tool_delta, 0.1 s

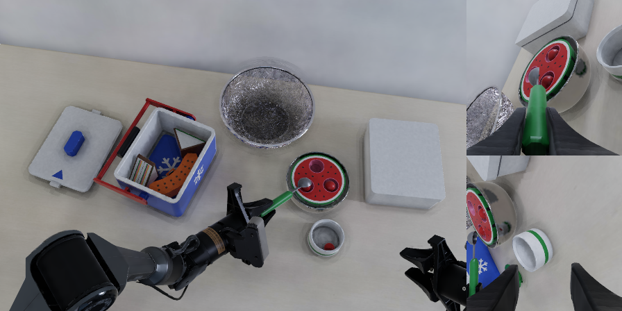R 327 851 220, -49 68 55, 32 72 -62, 40. L 65 846 323, 74 32 59, 19 75 -64, 16. Camera 963, 0 89 46, 100 0 0

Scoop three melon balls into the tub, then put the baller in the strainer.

R500500500500500500501 L503494502501501497485
